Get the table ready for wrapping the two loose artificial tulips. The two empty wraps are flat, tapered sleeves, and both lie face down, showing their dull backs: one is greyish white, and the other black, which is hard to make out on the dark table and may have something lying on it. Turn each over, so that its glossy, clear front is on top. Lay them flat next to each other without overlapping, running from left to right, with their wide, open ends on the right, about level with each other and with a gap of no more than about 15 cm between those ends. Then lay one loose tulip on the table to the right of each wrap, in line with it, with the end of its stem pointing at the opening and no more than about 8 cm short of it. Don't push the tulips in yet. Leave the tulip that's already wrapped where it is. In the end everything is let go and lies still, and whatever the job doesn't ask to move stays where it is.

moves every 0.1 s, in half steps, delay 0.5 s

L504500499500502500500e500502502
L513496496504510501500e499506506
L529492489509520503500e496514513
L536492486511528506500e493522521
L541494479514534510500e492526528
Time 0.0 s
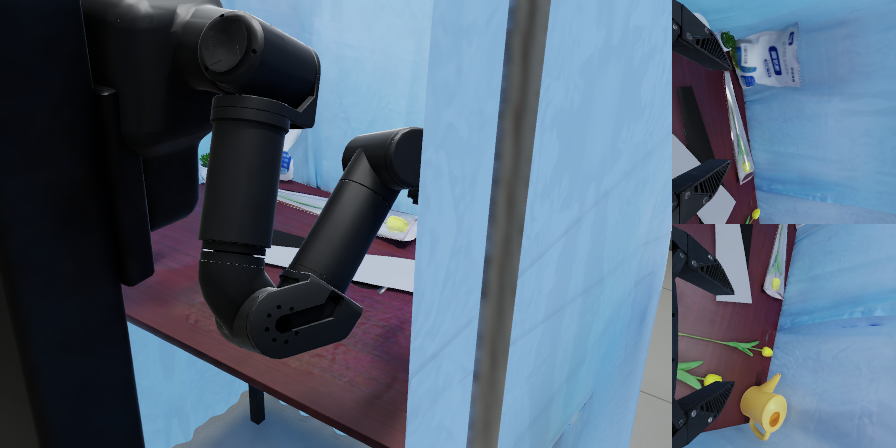C528 R555655547531558575593499463108e476642452 L431650611571523566567503426109e333603509

L544494474516540511500e493532532
L544496470518546513500e494536537
L534504470521548519500e493538544
L522516472520548523500e494538548
L512522474519548527500e496540551
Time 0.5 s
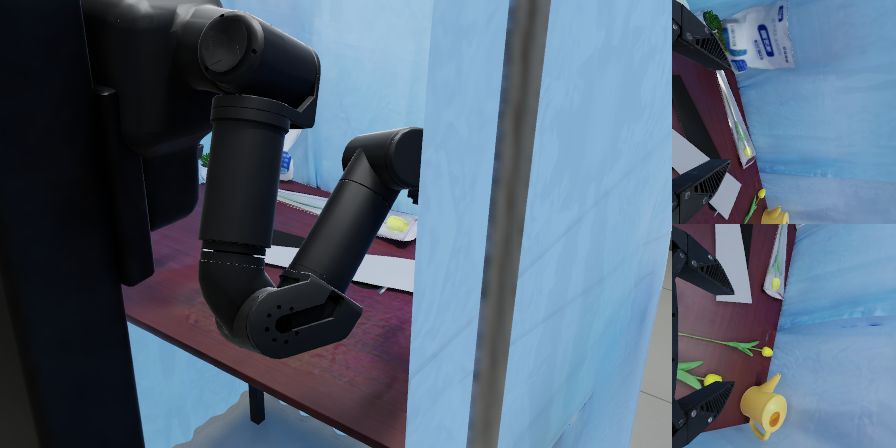C528 R555655547531558575593499463108e476642452 L438649607581522555554509416109e333607512

L499528482519546529500e497538553
L486530490519544531500e499536555
L472534501520540533500e499532555
L461532511518534535500e501528555
L454530518516530536500e501524553
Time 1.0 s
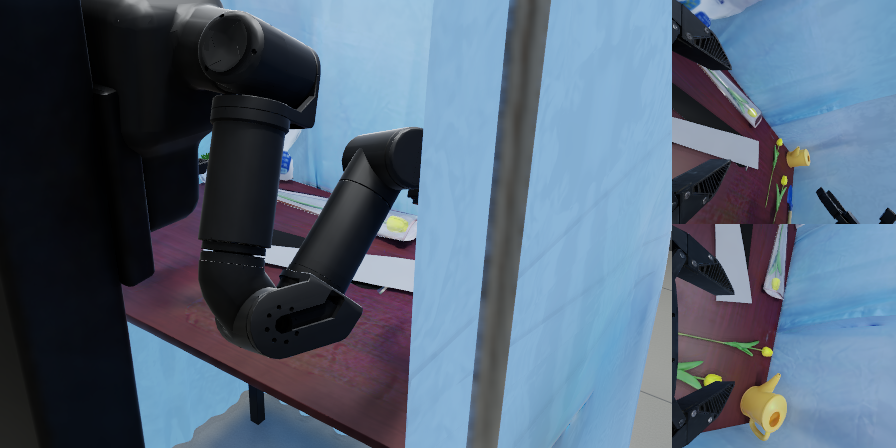C528 R555655547531558575593499463108e476642452 L447652596593533515506529404109e331616523

L453522524514524532500e502522550
L452516530513518530500e501518544
L454512530511514527500e502514538
L460506527508512523500e502512534
L469504523507506517500e502508526
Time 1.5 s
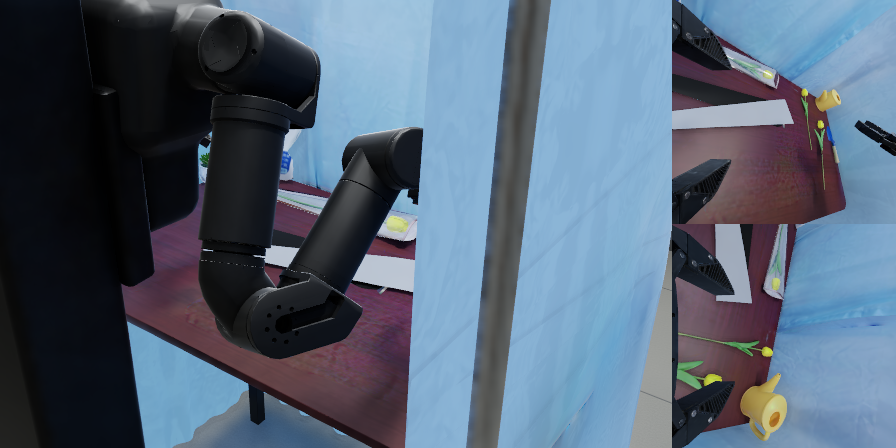C528 R555655547531558575593499463108e476642452 L441661593582557491465536413109e331623535

L481502519506502509500e500504514
L491500510e501502506
L497498507
L497500505
L499500504
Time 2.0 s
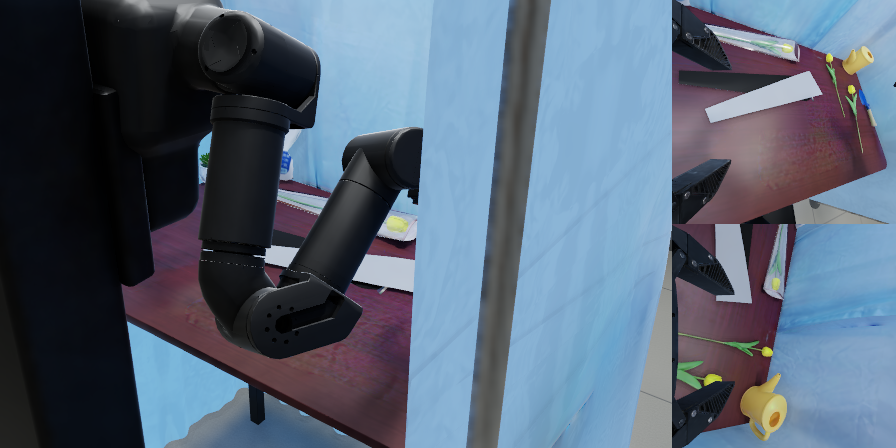C528 R555655547531558575593499463108e476642452 L430665598563576485444531423109e331626544

L499500504
L499500504
hold
hold
hold
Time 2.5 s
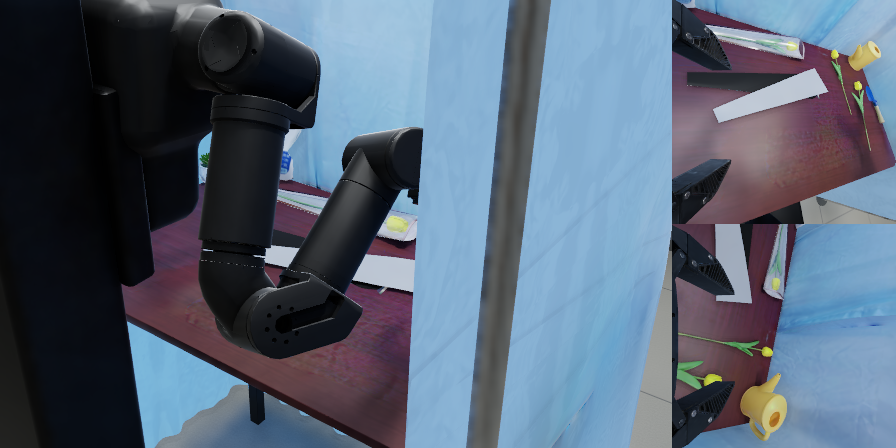C528 R555655547531558575593499463108e476642452 L428665599561578486443531424109e332627545

hold
hold
hold
hold
hold
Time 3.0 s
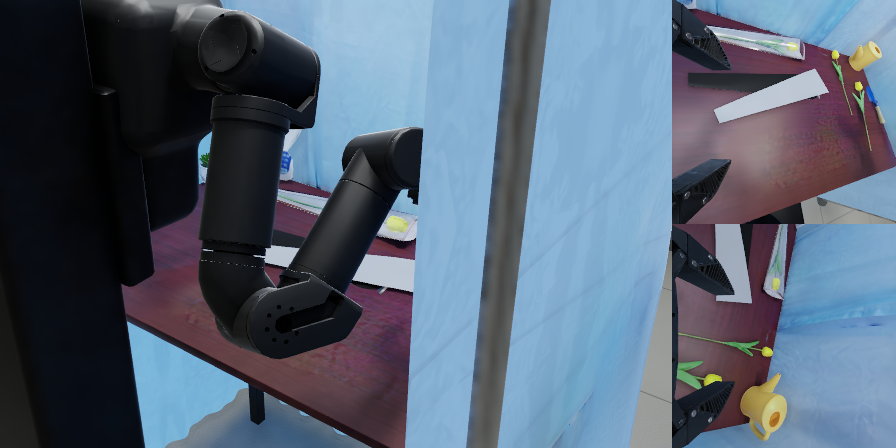C528 R555655547531558575593499463108e476642452 L428665600561578486443531424109e332627545

hold
hold
hold
hold
hold
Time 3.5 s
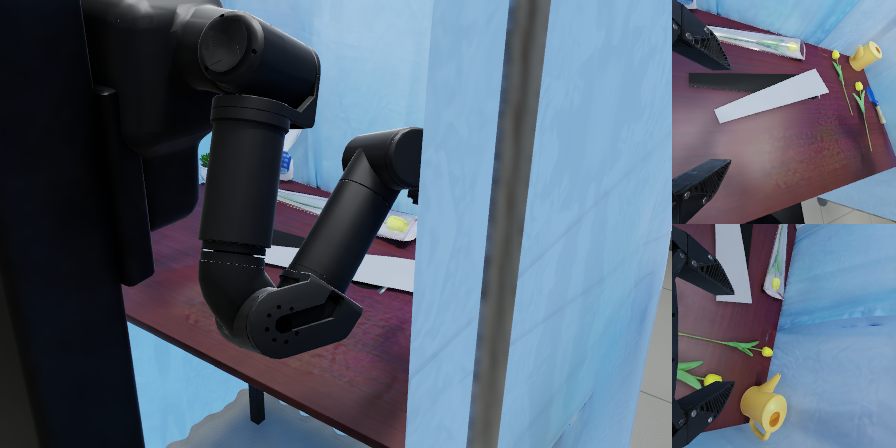C528 R555655547531558575593499463108e476642452 L428665600561578486443531424109e332627545

hold
hold
R493506505498494500500
R484510513498488498500
R468522526493478497500
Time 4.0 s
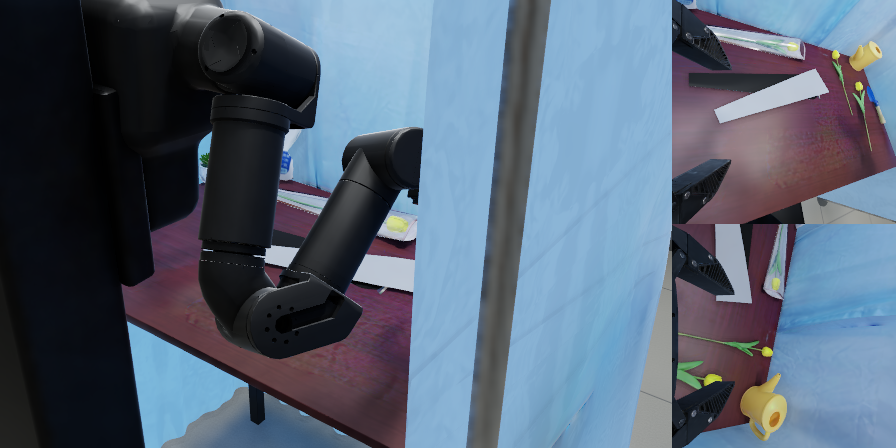C528 R555655547531558575593499463108e476641451 L428665600561578486443531424109e332627545

R453534532491470497500
R447538537489464498500e548470460
R445542538489462498500e557470464
R467526522491476497500
R463528522491476497500
R455532532491468495500
R466524524493478497500
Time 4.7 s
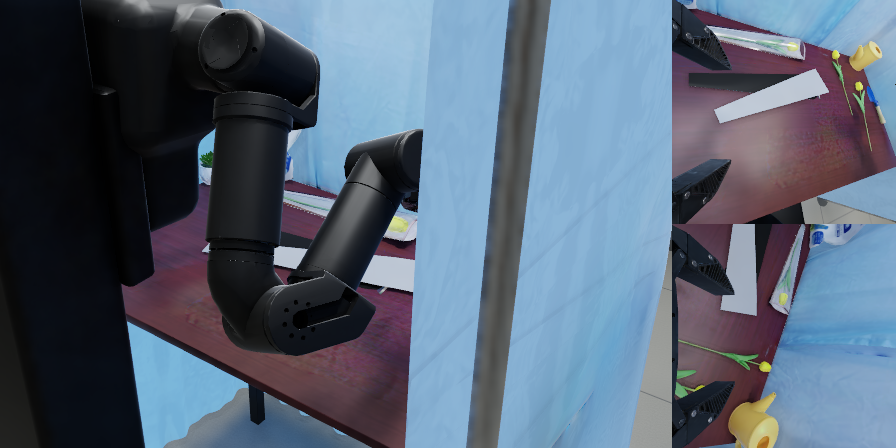C528 R547660554516561577598495483108e482638446 L428665600561578486443531424109e332627545

R467524524493478497500
R457530534491468497500
R468524526494476499500
R468522526493478497500
R455530534491468495500
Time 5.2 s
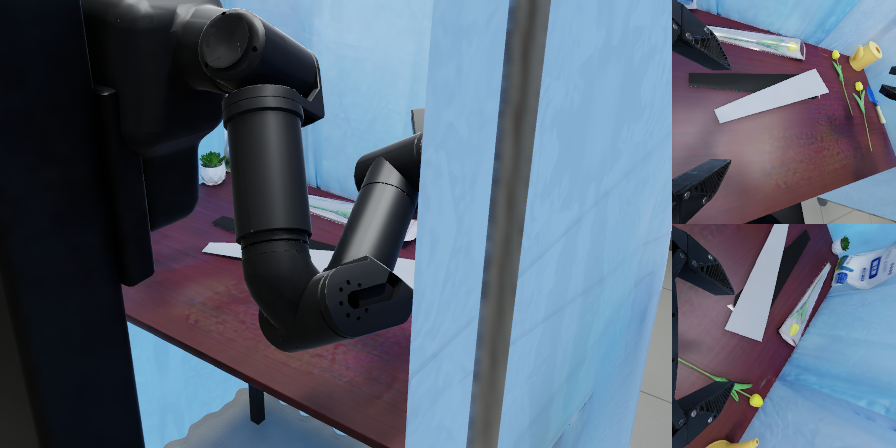C528 R538666560501566575600492505108e492633442 L428665600561578486443531424109e332627545

R468522526493476497500
R470522525493478497500
R457530534493468495500
R468520526495476497500
R470522525493478497500
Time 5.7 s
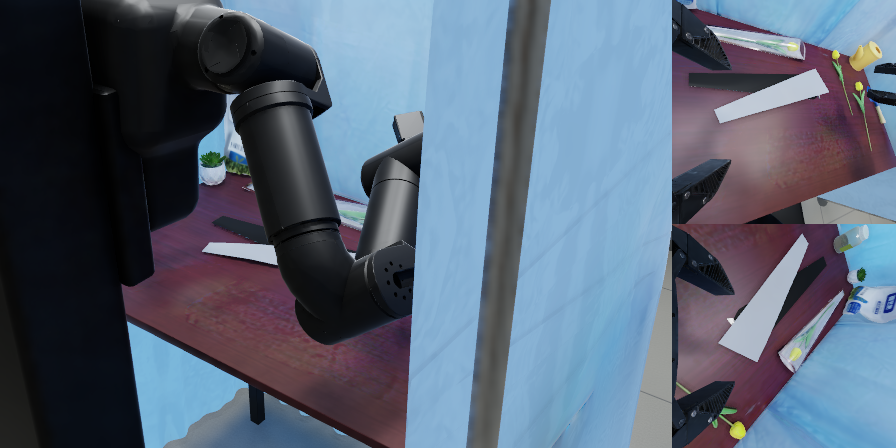C528 R529673567487571570596491528108e503631445 L428665600561578486443531424109e332627545

R457530534491468495500
R470520525493476497500
R472520527495476497500
R459530533493468495500
R470522525493478497500
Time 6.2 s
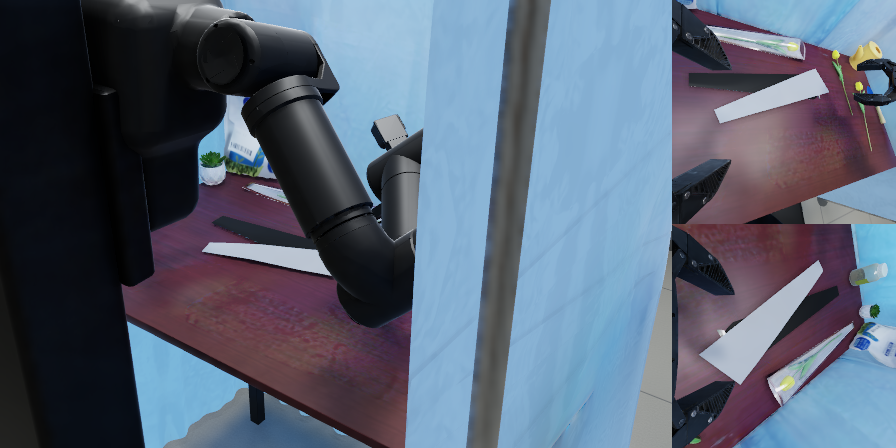C528 R519679574473575560586491550108e516629453 L428665600561578486443531424109e332627545

R468518530493478497500
R457528536493468495500
R466518530495478497500
R470520529495478497500
R459528533491468495500
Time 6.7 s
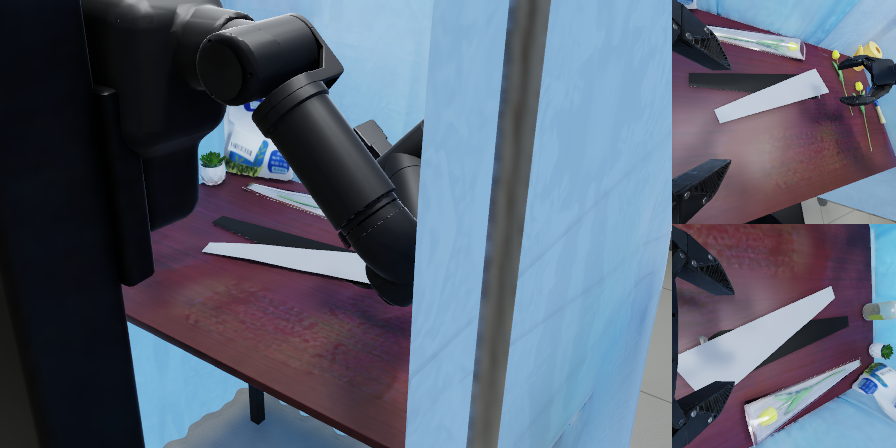C528 R509686581462579548571492570108e523629465 L428665600561578486443531424109e332627545

R468520526493478497500
R469518532495478497500
R459530533493468495500
R466518528495478497500
R475522522496484499500
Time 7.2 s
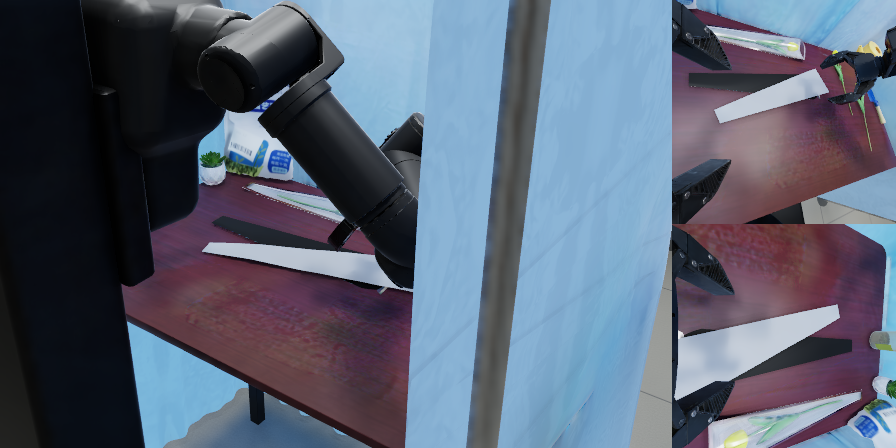C528 R500693588455583532552496585108e526631479 L428665600561578486443531424109e332627545

R477532518496484499500
R473534519496484499500
R484520511498492498500
R491518508498496498500
R494522503
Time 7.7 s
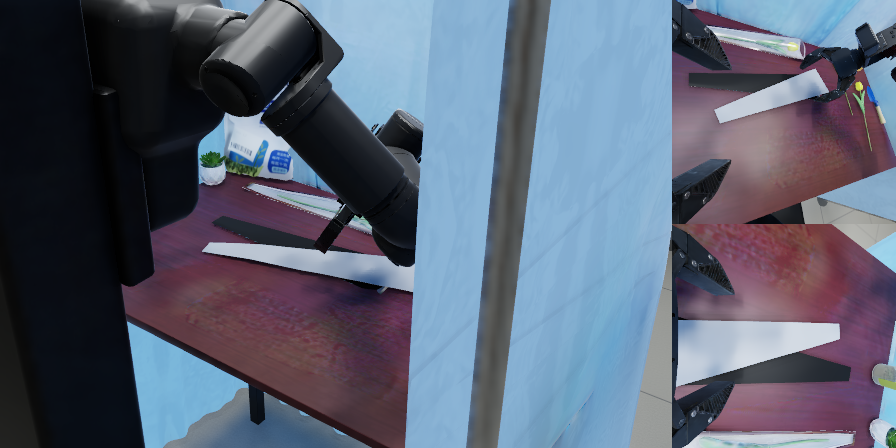C528 R493697594452585521536498593108e525632493 L428665600561578486443531424109e332627545

R494522503
R494518503
R494516501
R494514501500498500500
R496516501
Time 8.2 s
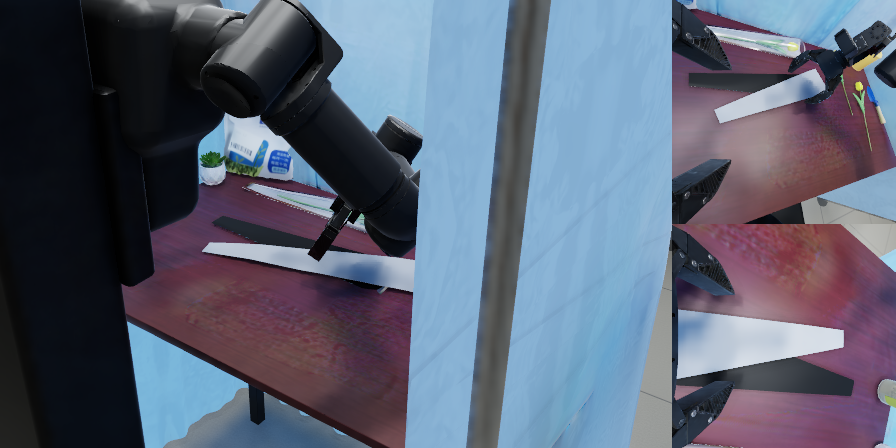C528 R489703597452586514528500596108e523633500 L428665600561578486443531424109e332627545

R496514501
R496512503
R496508501
R498504500
hold
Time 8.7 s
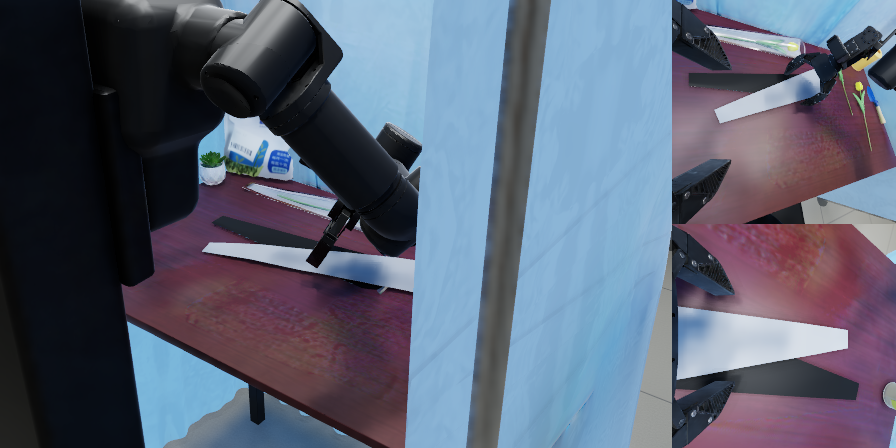C528 R487708597451586514527500596108e522634502 L428665600561578486443531424109e332627545

hold
R500504498
R501508496
R501510496500498500465
R502508498500498500465
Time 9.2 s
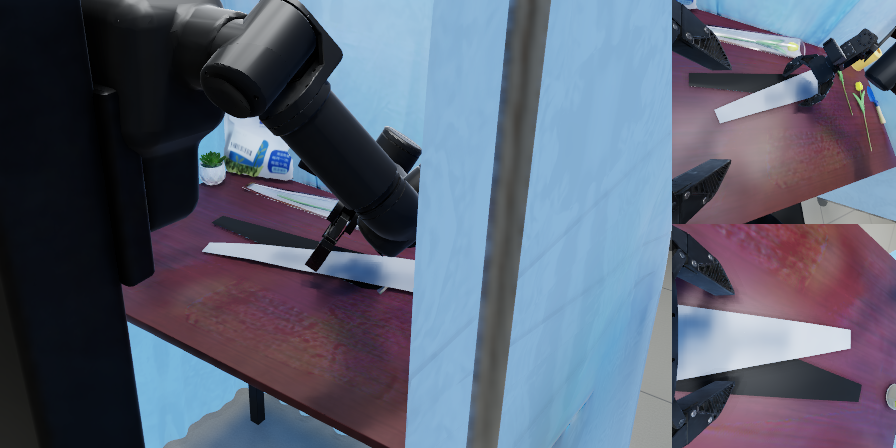C528 R487709597452586514527500596108e521634502 L428665600561578486443531424109e332627545

R502504500500500500470
R500500500500500500485
R500502498498500500491
R500502498498500500491
R500502498498500500491
hold
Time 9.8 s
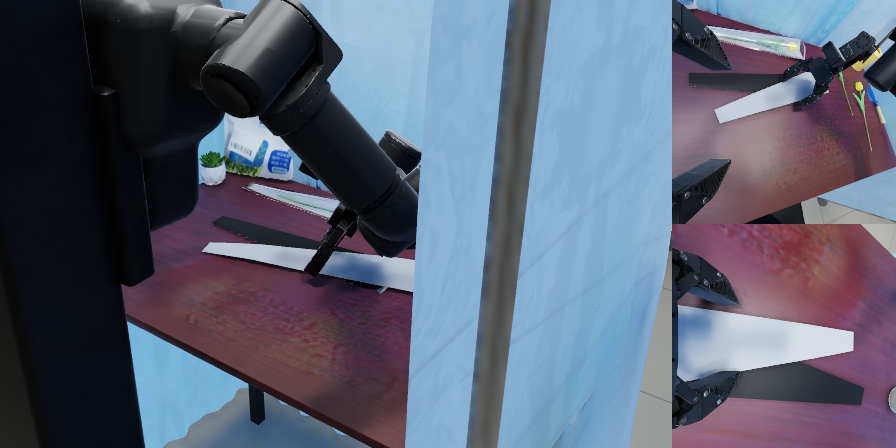C528 R487710597451586514526500596083e521635502 L428665600561578486443531424109e332627545

hold
R498490498 L506498497503502495500
R498480498 L512498496507504493500
R490454504497504507490 L521498492512506488500
R487432506494508511490 L529498489515510483500
R492442512495508509490 L522500484510508486500
R490440514496508511490 L520502485508506488500
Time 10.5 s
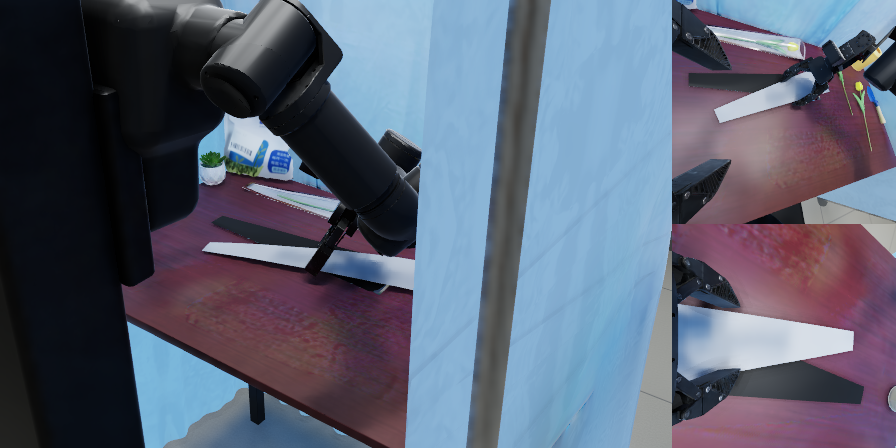C528 R487710597451586513527501596083e521634502 L429664600562577486442533425109e332627545

R482430511492510513490 L528500485512508486500
R480420515492510515490 L530500483513510484500
R478420516492510515490 L528500483513510484500
R482422515492510515490 L528500483513508484500
R480422514492510515490 L530498483513508484500
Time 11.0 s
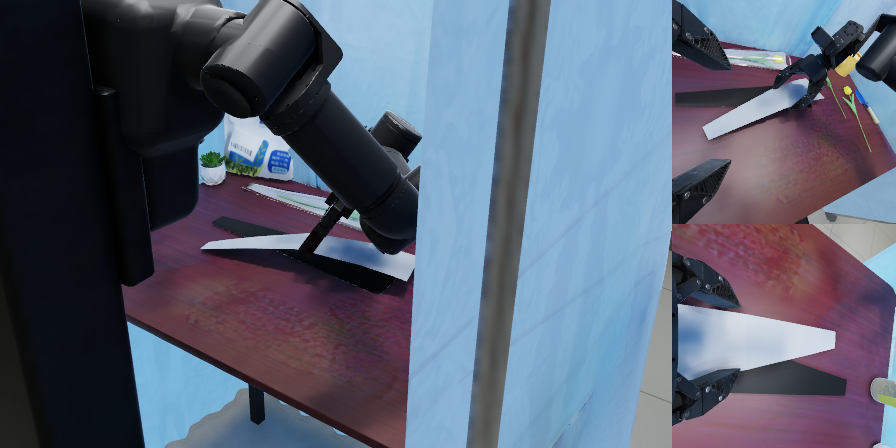C528 R484699596445583510532510594083e522634503 L434663599570571492443548434109e332626542

R482422513492510515490 L530498483512510486500
R478420514492510515490e514478524 L530498485513510484500
R480420515492512515490e518474525 L530496485515510483500
R489422510490512516490 L534498482515510481500
R491422508487514518490 L540494483519512479500
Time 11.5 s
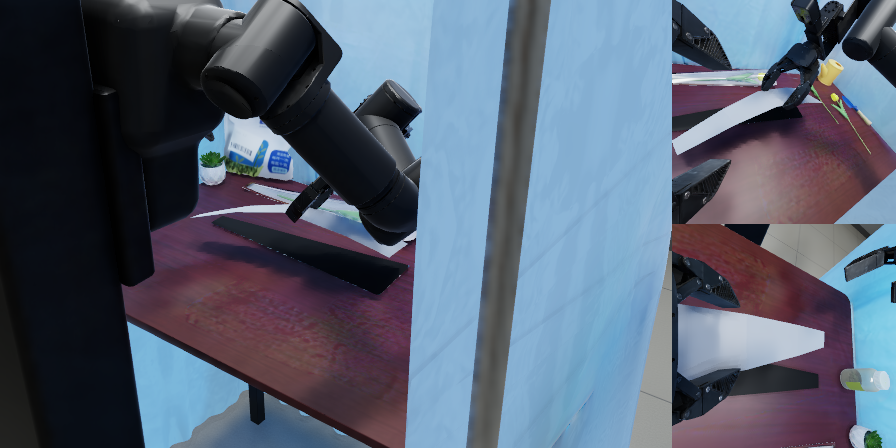C528 R479681598435576507538525589083e522632508 L441662597579561496446566447109e333627540

R493442507492510513490 L528496487512508486500
R506458499492510515490 L530496487513508484500
R516466485486516523490e520488485 L540494483520512476500
R529474481482520525490e524490474 L543494481520514476500
R541482479484520523490 L544492483520514476500
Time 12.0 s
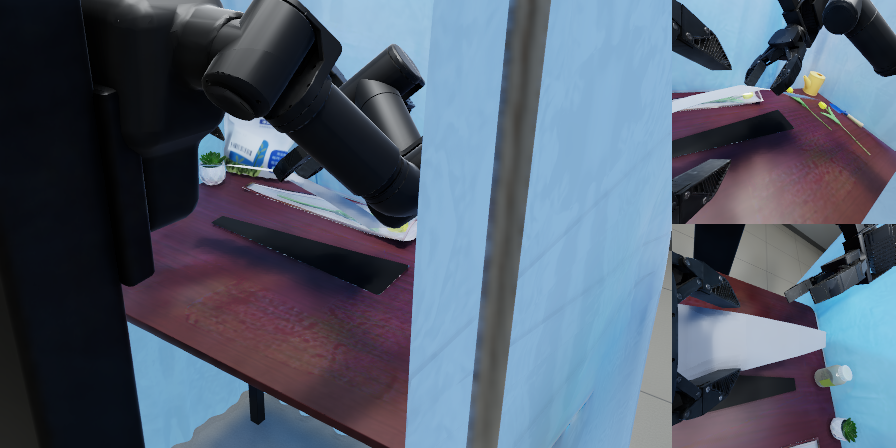C528 R474663599424565506543542580083e524628512 L449661594587549497453581464109e335629539

R539484477484520525490 L546490482522514474500
R536488476482518527490 L546492482522514474500e524522520
R536486476482518525490e517494467 L545490480522514476500e520518523
R536486476480520526490e521490466 L543492479523516478500
R542488475482520523490 L545490478522514476500
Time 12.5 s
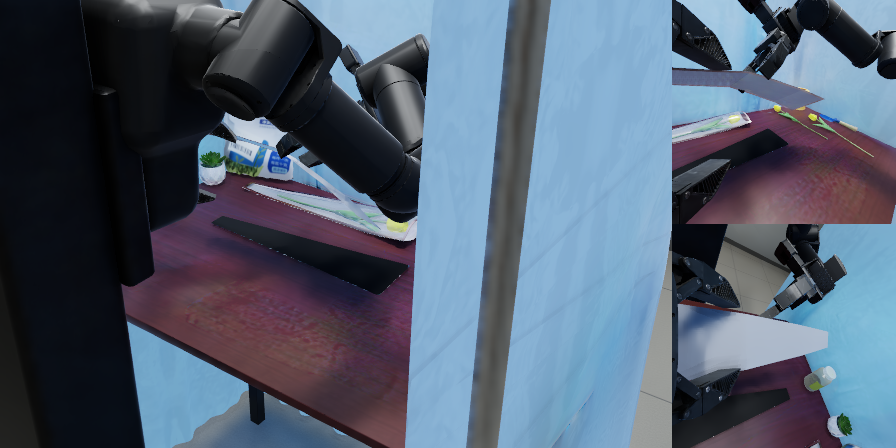C528 R476655596415552509543557570083e527627511 L457660591593535495465592481109e340633541

R540488475482520525490 L545490480522514474500
R524492486489512516490 L545488480522514474500e519516531
R512498498497504505490 L546488482522514476500e513512540
R502496502e515484493 L544492474522516476500
R500496502e519482493 L545490476522516476500
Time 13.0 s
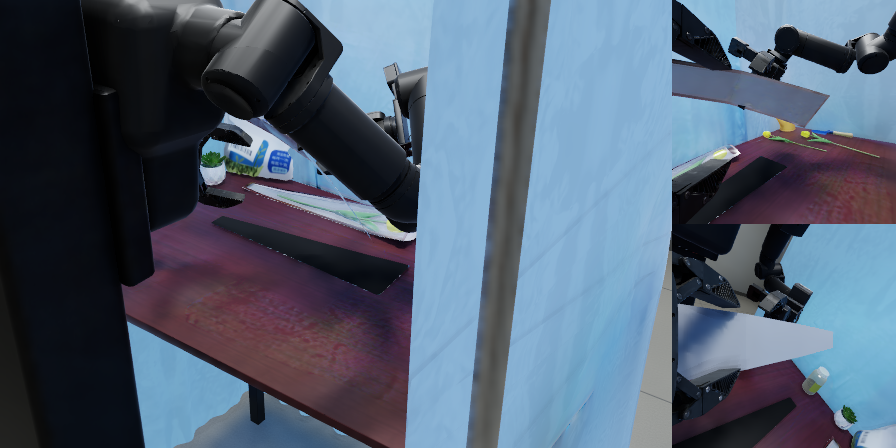C528 R485651589406531517535579550083e529627503 L468658587598514489487599508109e347640546

R508500501 L545492478522516476500
R504498501 L545490478522516476500
L545492476522514476500e528510544
L543490477524514476500e530510544
L536496476514510487500
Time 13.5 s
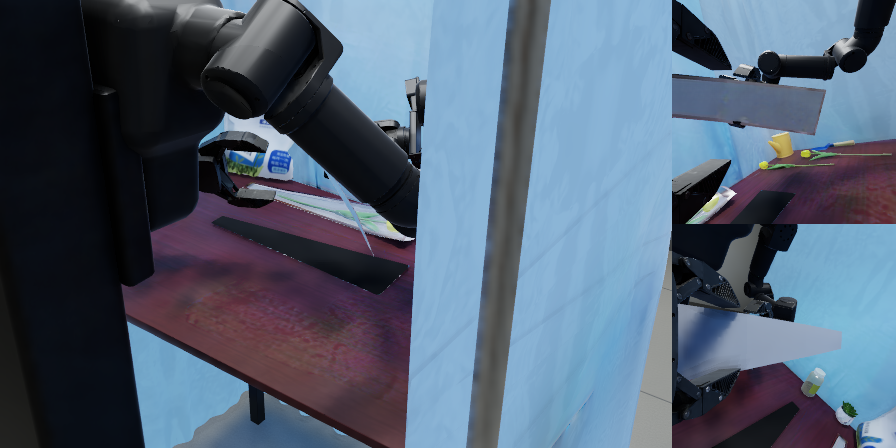C528 R488651587405525520531584544083e530627500 L478656584598498479508596528109e352643553

Re513486494 L535494480501504496500
Re513486494 L537492480
R504504499 L537492480
L531492481e515504516
L518494485e503500518
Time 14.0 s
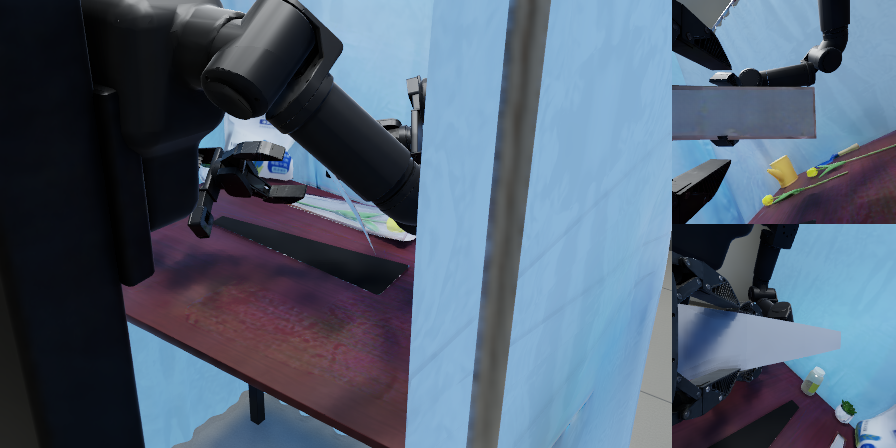C528 R488650587405525520531584544083e531625500 L488654580593484466531584545109e360646561

L514498486
Re511488494 L516498487
Re513486494 L516496487
R504502499 L514496487
L514496489e504500513
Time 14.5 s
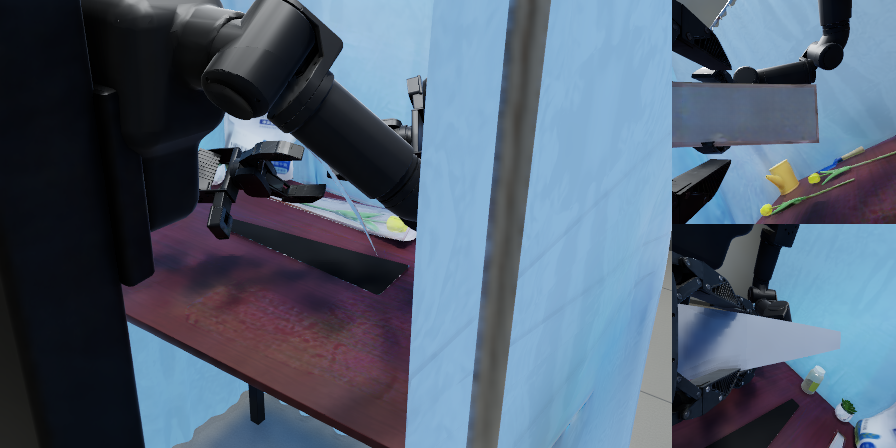C528 R488650587405525520532584544083e533624499 L496652577592483466532584545109e365648563

L514496487e503498518
L510500488
L508500488500504500473
Re511486494 L507500491500502500473
Re511486494 L505498491500502500476
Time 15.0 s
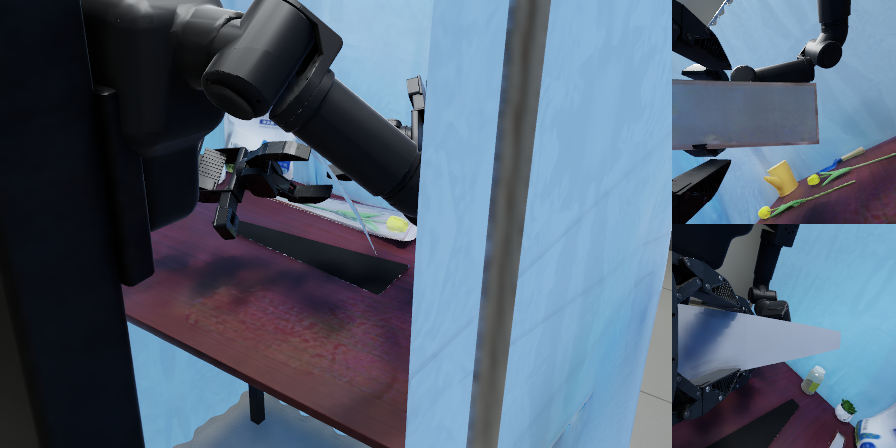C528 R488651587405526520532584544083e534622499 L500652576593483466532584545109e366648564

L503500491498502500489
L501500492498502500492
L501500494500500500492
L501500494500500500492
L501500494
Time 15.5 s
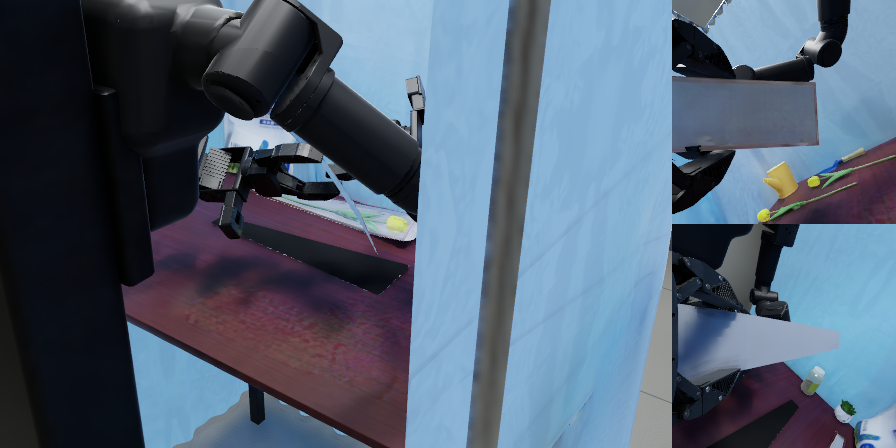C528 R488651587405525520532584544083e535621498 L501652575592483465532583545091e367648566

L501500492
L501500494
L501500494
L501500494
L501500494
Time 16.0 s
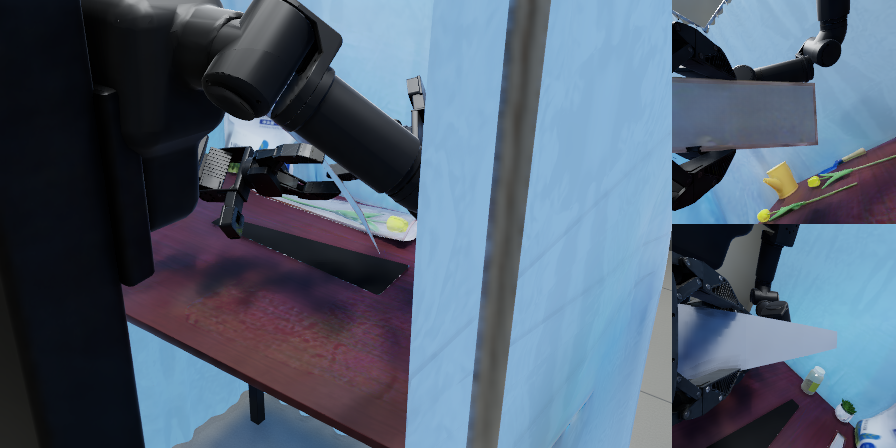C528 R488651587405525520532584544083e536621498 L501651575592483465532583545090e367648566

L501500494
L499500494
R500498502502500500526 L499500494
R502498502502500500526 L501500494
R518494497500500498521
R533492492500500498509 L501498504
R557488488 L497500505496498503490
R568486484 L492502503495498505490e485494507
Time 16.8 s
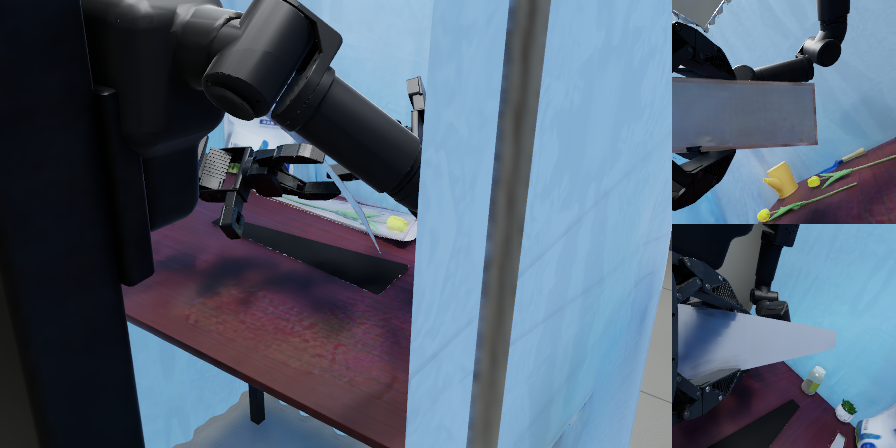C528 R488651587405525520532584544085e536620498 L501652575592483465532583545090e367648566

R569486486 L491502506495498505490e483494507
R539494491 L482510501488496512490
R514500498 L475512498479492520490
L466516506478488524490
Re508488497 L465514508478488526490
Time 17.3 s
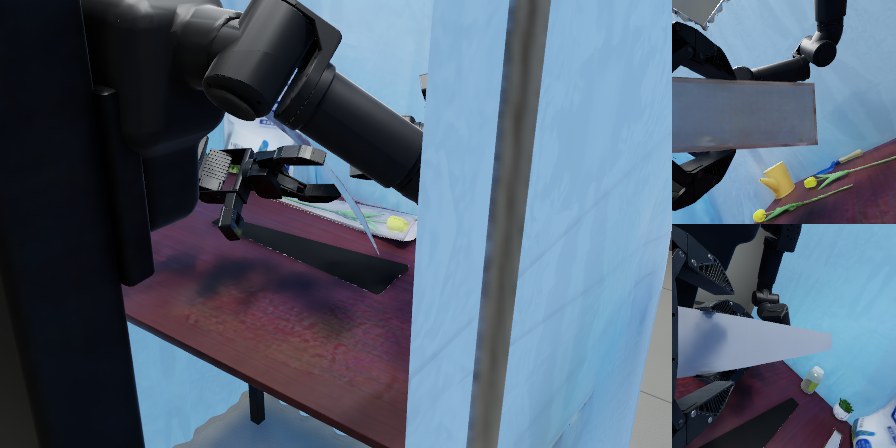C528 R496648585405525520532584545109e538617497 L501652574592484466531585543090e366648565

Re508488497 L464516506476490526490
R504504497 L464514506476490524490
L464516506476488524490
L464516504476488526490
L464516504476490526490e466482479
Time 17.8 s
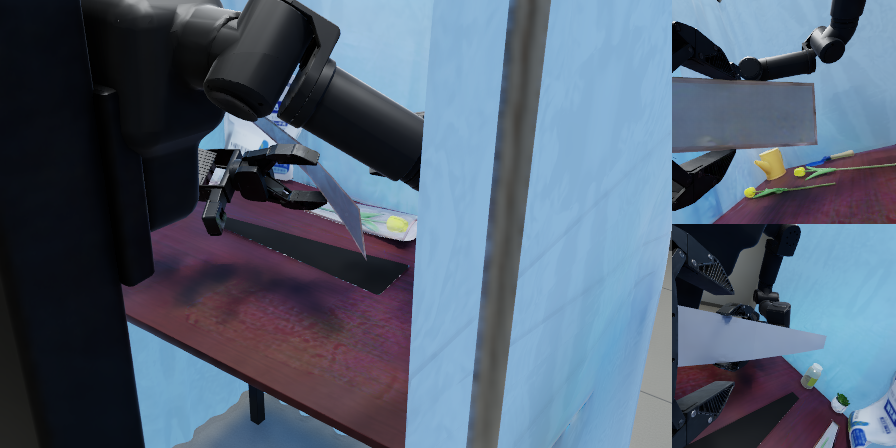C528 R502646584405526520532583545109e541613497 L496654573596494473515594530090e360647561

L464514506476488524490e467482483
L464518506478488526490
L466516504476490526490
L466514506476490524490
L464514506478488524490
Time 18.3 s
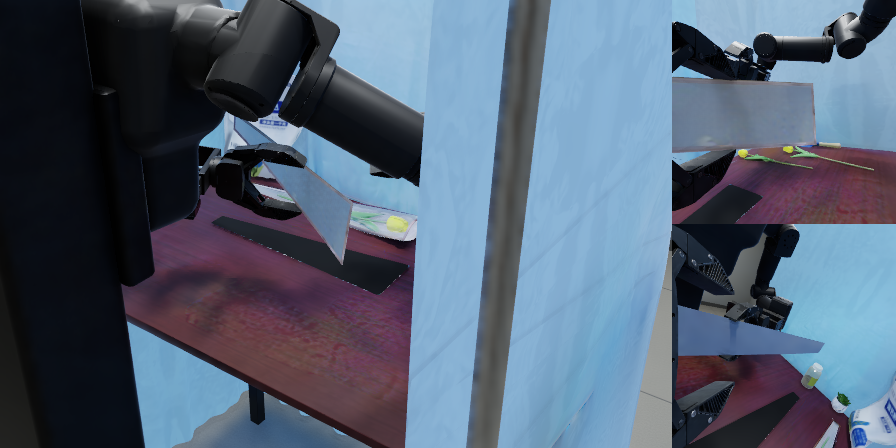C528 R502647584405526520532584544109e541612496 L487658573597513481488599505090e352643553

L464516504478488526490
L466514502476490524490
L466512504476488524490
L466514506476488526490
Re506490497 L468510503476488524490
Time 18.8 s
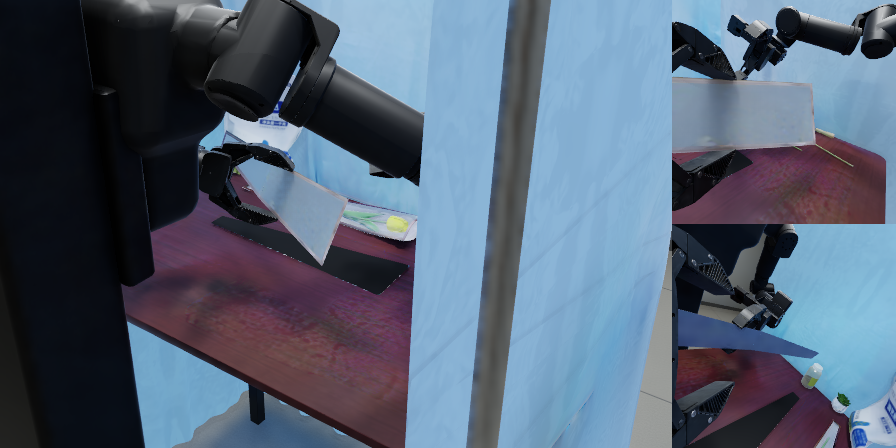C528 R502647584406526520532583545109e542612496 L479663573593532485465592481090e346639548

Re506490497 L468510505476488524490
R504502499 L466512504476488524490
L468512505476488524490
L468512505476490524490
L468510505478490524490e499500504
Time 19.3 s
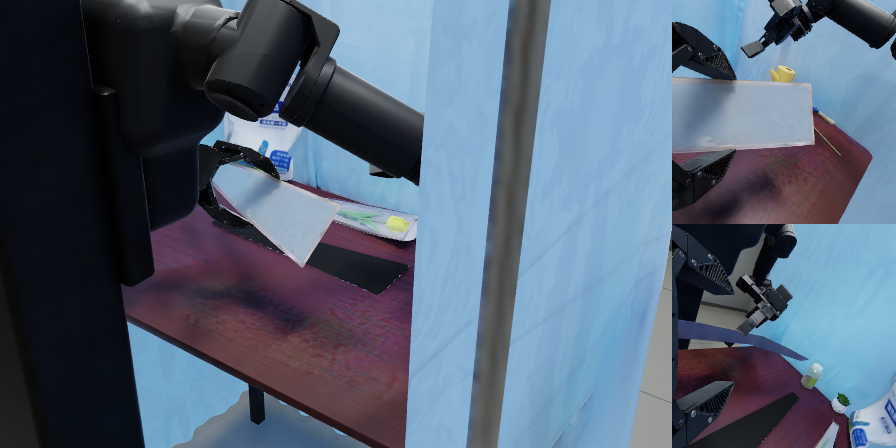C528 R502646584405526520532583545109e542612496 L471667572585550483448574458090e343636542

L469510507478488524490e500502510
L469510499476490524490
L471510497476490524490
L474508500475490522490
L478520502479490522490e506510523
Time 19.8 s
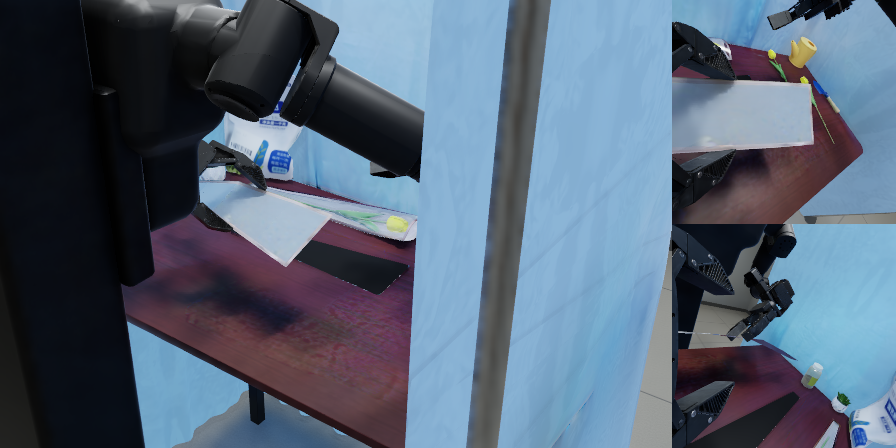C528 R503647584406526520533583544109e542611496 L463671571574563478439551440090e344636538

L482532501481490519490e499508533
L488552498486496514490
L494568499489498510490
L496566501493498507490
L496566501495498507490
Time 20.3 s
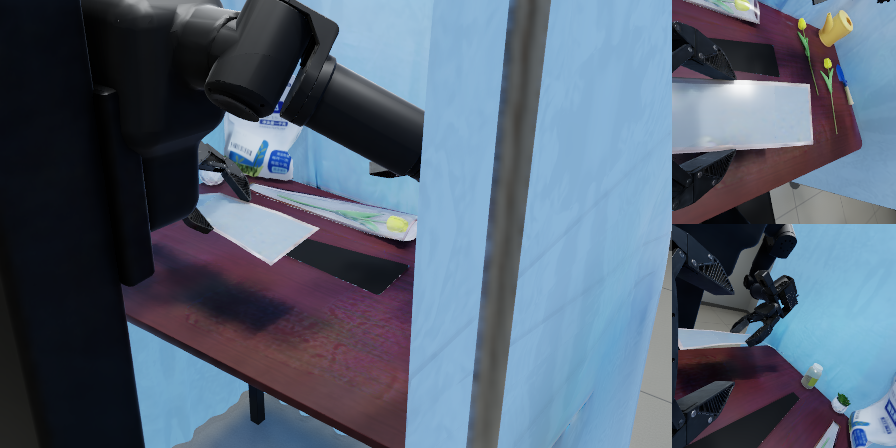C528 R502647584406526520532583545109e542611496 L454675571561573469437521426090e346638539

L498570500495498507490
L500572500493498507490e506506521
L502572502493498505490e506508523
L498576502495498505490
L498548502
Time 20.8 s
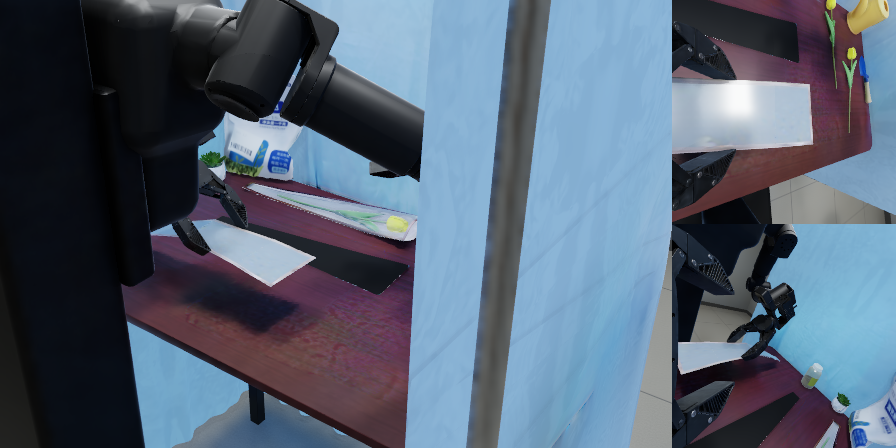C528 R503647584406526520532583545109e542611496 L452688571555576464438507422090e347639544

L498528500
L502524502
L500522500500500502520
L500510502500500502520
L502502502500500500516
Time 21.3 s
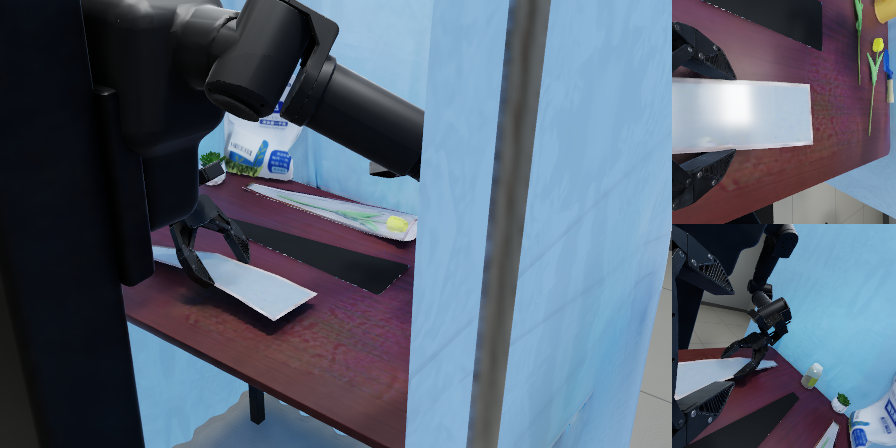C528 R503647584406526520532583545108e542611496 L451707571551576461440500420090e349641547

L500502502500500500508
L500496502
L500490502e493498509
L500472502e491496508
L500462502
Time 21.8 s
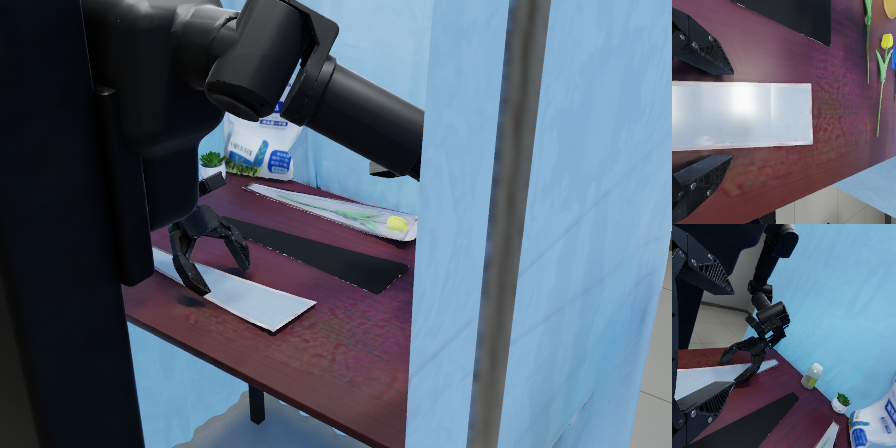C528 R503647584406526520532583545108e542611496 L452710571551577461439500420107e349641548

L500470500
L498478502
L497480505
L497480507
L495484507
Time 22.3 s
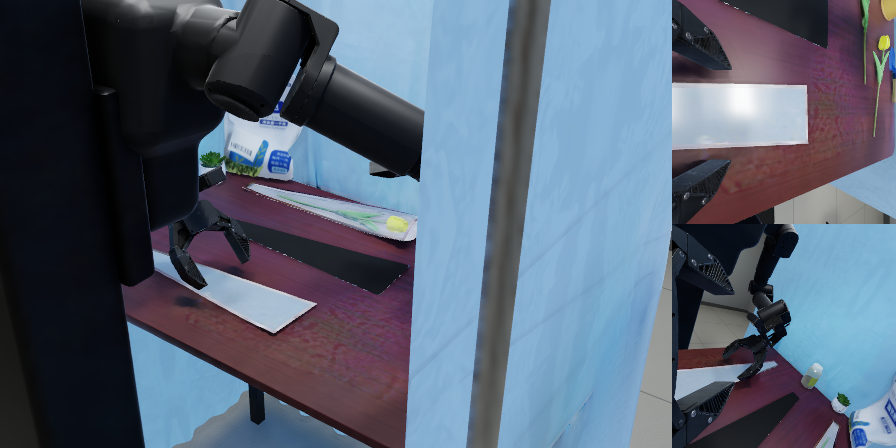C528 R503647584406526520532583545108e542611496 L452706571551577461440500420109e349641548

L495486507
L495488507
L495488509
L495488509
L497490509
